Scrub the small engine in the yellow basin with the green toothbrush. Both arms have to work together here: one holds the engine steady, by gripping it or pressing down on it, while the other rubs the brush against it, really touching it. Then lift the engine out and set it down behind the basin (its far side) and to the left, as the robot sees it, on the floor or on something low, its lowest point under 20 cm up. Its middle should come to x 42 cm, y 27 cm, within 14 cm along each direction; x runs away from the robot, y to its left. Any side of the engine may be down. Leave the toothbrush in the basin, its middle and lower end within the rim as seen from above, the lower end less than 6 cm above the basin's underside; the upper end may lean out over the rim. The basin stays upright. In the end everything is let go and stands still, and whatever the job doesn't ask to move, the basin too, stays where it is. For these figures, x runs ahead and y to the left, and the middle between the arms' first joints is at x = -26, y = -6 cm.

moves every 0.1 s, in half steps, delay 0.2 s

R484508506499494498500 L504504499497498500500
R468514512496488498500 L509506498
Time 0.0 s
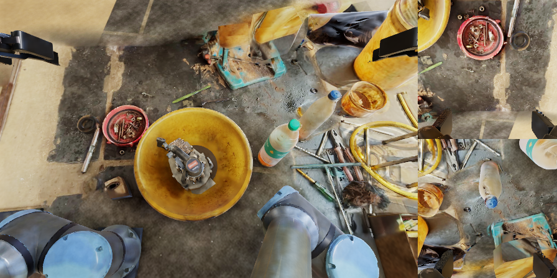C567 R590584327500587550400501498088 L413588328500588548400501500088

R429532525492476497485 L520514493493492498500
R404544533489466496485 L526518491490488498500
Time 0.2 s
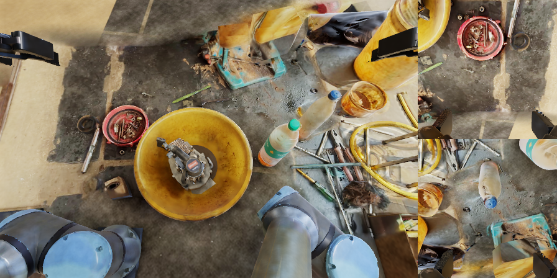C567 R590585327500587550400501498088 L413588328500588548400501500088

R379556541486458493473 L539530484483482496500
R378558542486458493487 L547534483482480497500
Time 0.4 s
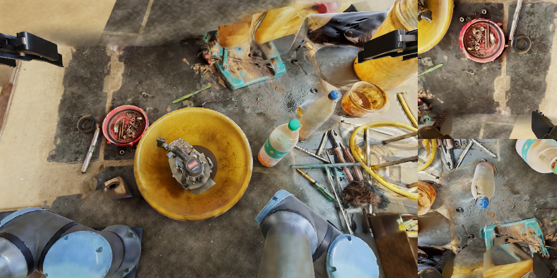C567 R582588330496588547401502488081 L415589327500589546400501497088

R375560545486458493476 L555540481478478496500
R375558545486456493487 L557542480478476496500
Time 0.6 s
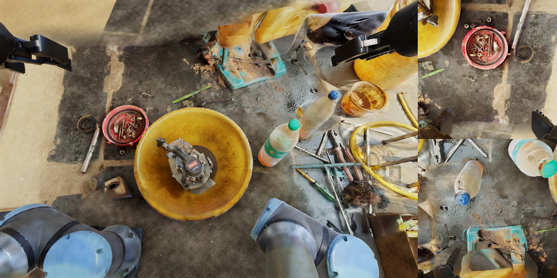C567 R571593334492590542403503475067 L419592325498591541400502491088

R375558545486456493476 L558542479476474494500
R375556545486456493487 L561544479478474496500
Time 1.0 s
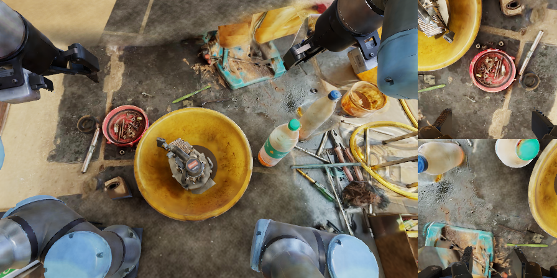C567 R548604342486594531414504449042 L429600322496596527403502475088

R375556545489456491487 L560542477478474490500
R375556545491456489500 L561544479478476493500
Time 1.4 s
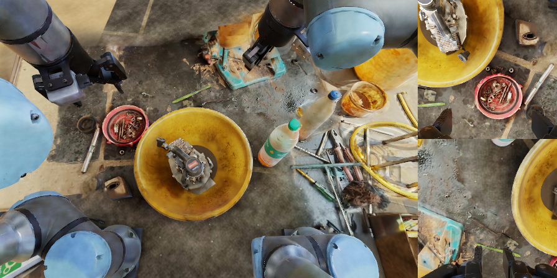C567 R525615350484597518432502427025 L440608318497599512409503459088

R375558545494456487500 L560544477478474487500
R376556544493456485500 L560544477480474489500
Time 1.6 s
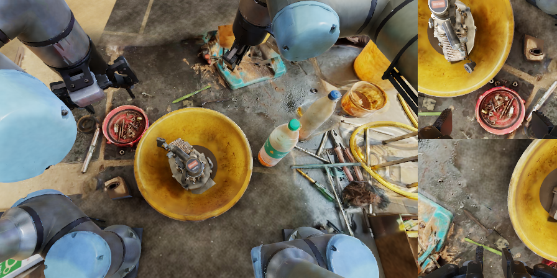C567 R513620354485598514443503418023 L446612316500600505412502452088

R376558544493456485500 L557548480480474486500
R376558544493456485500 L555550481480474486500
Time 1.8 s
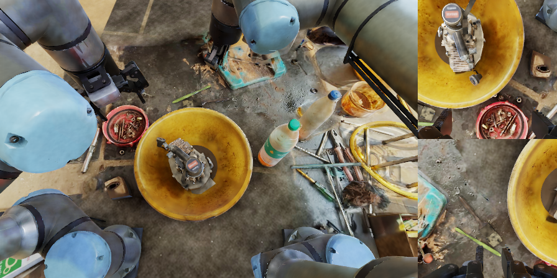C567 R502625358488599510455504411023 L451616314503600499417502445088

R379560544494456487500 L547554483480472483500
R382560541494454487500 L539556484479470481500
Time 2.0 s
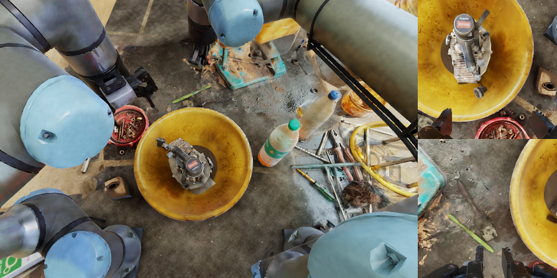C567 R491630362491599506468503405023 L456620312508599493422502438088

R404570533496446483500 L526560488480468480500
R421578528497438479500 L522560492480468480500
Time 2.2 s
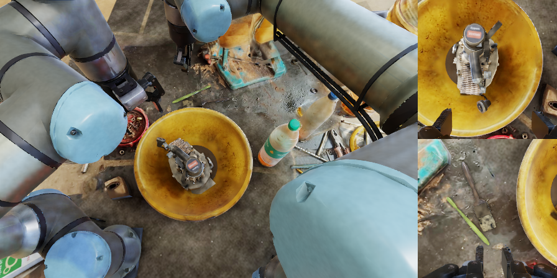C567 R480636366495600503482502402023 L461625310514598487427502431088

R456590517502428475500 L513552494483474483500
R475592511506422473500 L510544496486478483500
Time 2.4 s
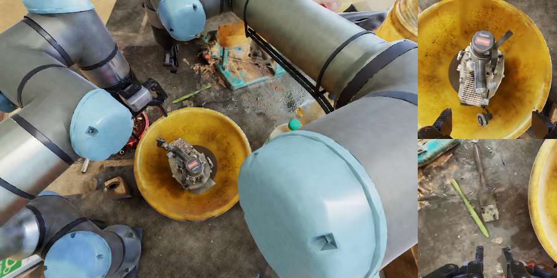C567 R471642369500600501500501400023 L463630309522596483435501424088

R493576504506436479500 L504530499491484489500
R496556501503454485500 L502524499493488492500
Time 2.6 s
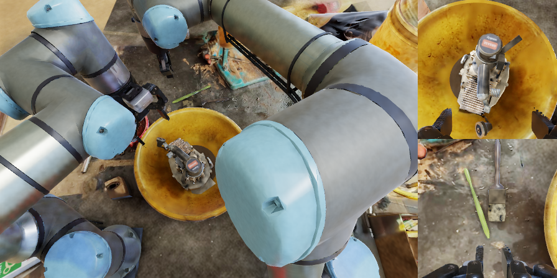C567 R467650371508600503523501403023 L464635309529594480441501419088

R500526500501480492500 L500510500497496497500
R500512500500492497500 L500506500
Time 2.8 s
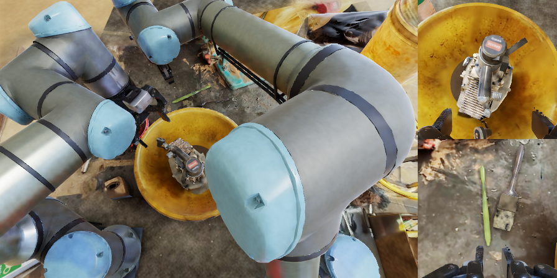C567 R466656371513599507540501408023 L465637309533592479445501416088

hold
hold
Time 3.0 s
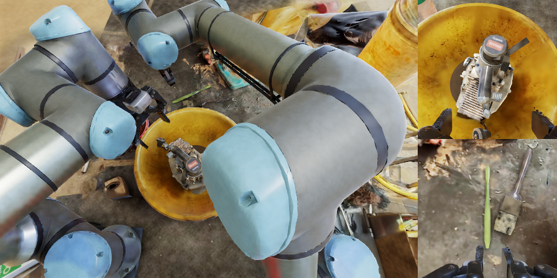C567 R466659371515598508547500412023 L465639308534591478447500415088

hold
hold
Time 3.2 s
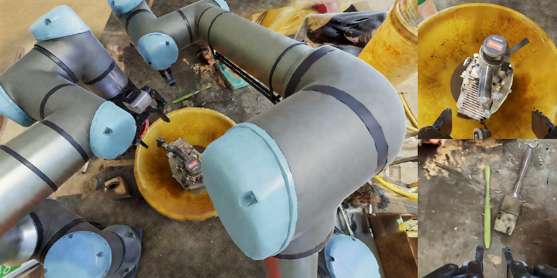C567 R466659371515599508547500412023 L465639309534591479447500415088

R514514509 L507504496500500500492
R530524519 L513510494500502500492
R560552538 L528522486500506500470
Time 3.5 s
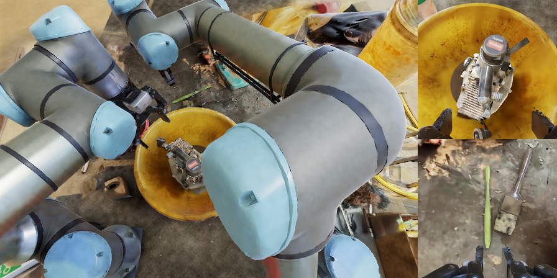C567 R467659371515599508547500412023 L465639309534591479447500415088

R579572551 L538528483500508500477
R574598549 L544542478498508501465
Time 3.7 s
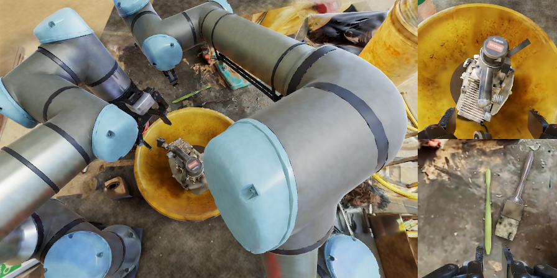C567 R470662373515599508547500412023 L466640308534591478446500416080

R556608537 L541550477498506501480
R529604518 L536564477500504500486
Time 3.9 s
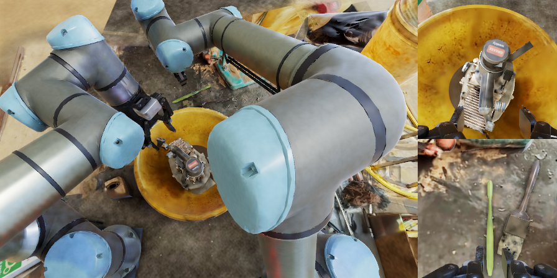C567 R477669378515599508547500412023 L470643306534591477444500417061

R514590507 L533570477
R500556500 L525568481
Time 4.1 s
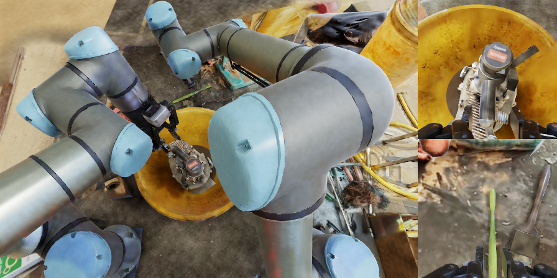C567 R482679381515599508547500412023 L474648304533591476442500418045

R500534500 L522558483
R500512500 L515540490
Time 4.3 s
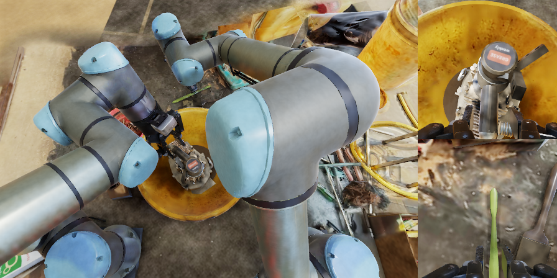C567 R483686382515599508547500412023 L477654302533591477442500419044

R500506500 L510526494
L503510497
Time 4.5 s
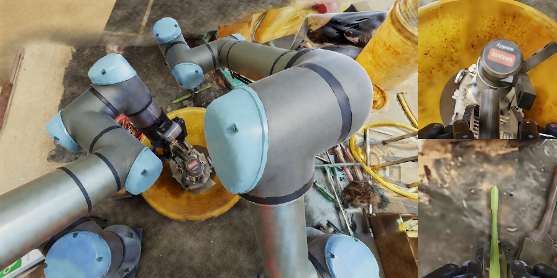C567 R483688382515599508547500412023 L478658301533591477442500419044

L502504499
hold
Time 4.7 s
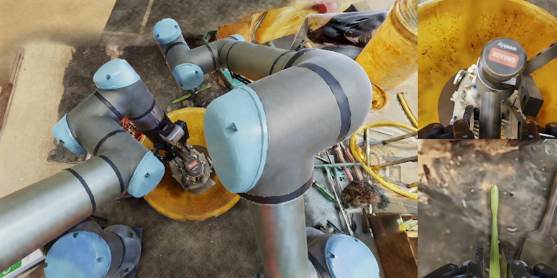C567 R483689382515599508547500412023 L479661300533591477442500419044

hold
R500504500
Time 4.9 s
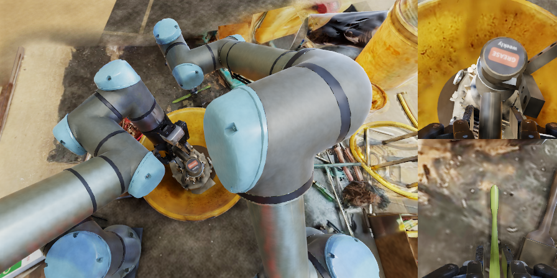C567 R483689382515599508547500412023 L479661300533591477442500419044

R500504500
R500506500
R500506500
R502506499
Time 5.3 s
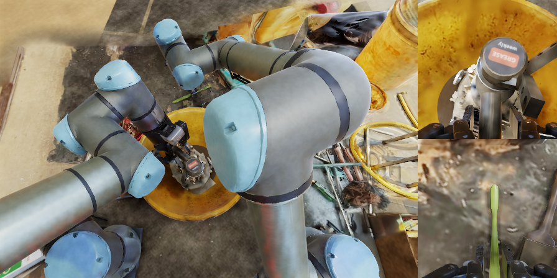C567 R483689382515599508547500412023 L479661300533591477442500419044

R502504499
R500504500
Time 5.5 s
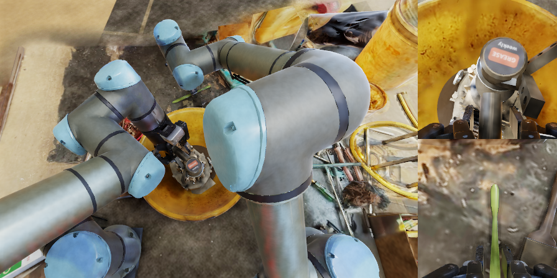C567 R483690382515599508547500412023 L479661300533591477442500419044

R500504500
R500506500
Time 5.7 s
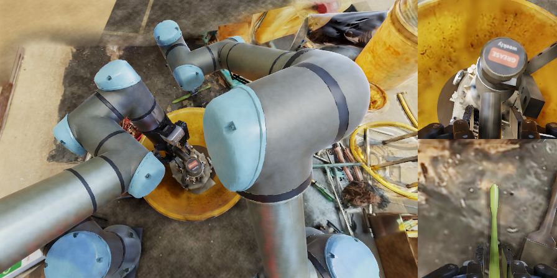C567 R483690381515599508547500412023 L479661300533591477442500419044

R500504500
R500506500
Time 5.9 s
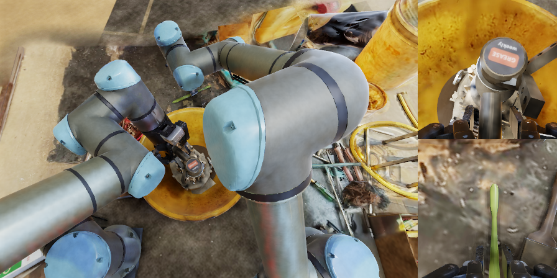C567 R483691381515599508547500412023 L479661300533591477442500419044

R499504498
R500504500
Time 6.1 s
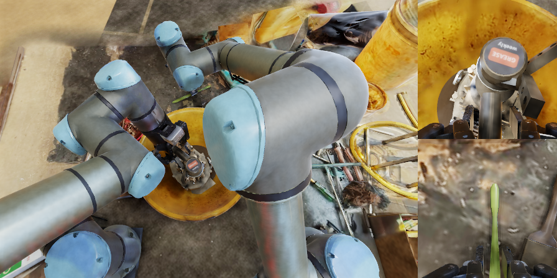C567 R483691382515599508547500412023 L479661300533591477442500419044

R500504500
R500504500
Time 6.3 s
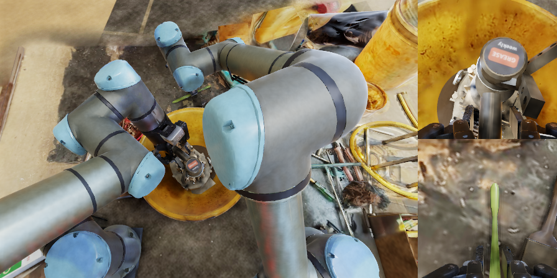C567 R483691382515599508547500412023 L479661300533591477442500419044

R499504498
R499504498
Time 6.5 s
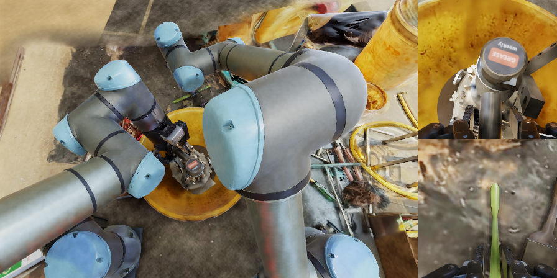C567 R483692382515599508547500412023 L479661300533591477442500419044

R500506497
R500504500
R500504500
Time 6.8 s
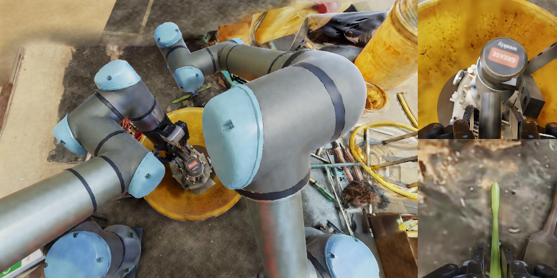C567 R483692382515599508547500412023 L479661300533591477442500419044

R500500500
hold
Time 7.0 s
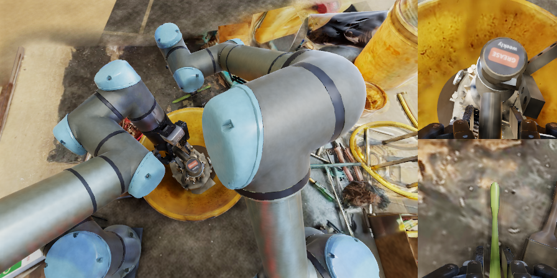C567 R483692382515599508547500412023 L479661300533591477442500419044

R500498500
R502496499
R502494499
R500494500
R500494500
R500496500
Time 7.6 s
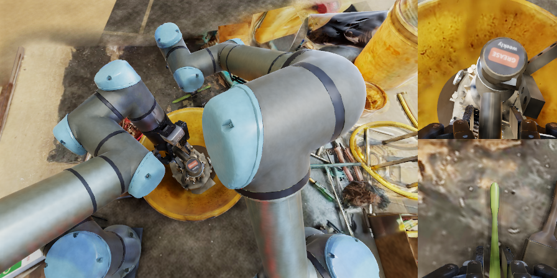C567 R483692381515599508547500412023 L479661300533591477442500419044

R498496501
R498494501500500500491 L500502500
R498494501502498499491 L499504498
R500496500502498499481 L499504498500500500493
